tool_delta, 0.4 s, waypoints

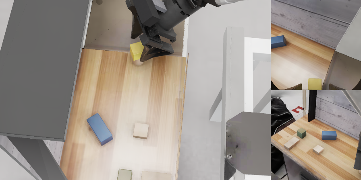R 12 774 443, -73 64 -24, -32 -2 95, 58. Camera 831, 0 92 40, 100 0 0

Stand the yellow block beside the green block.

R498498501501500501457
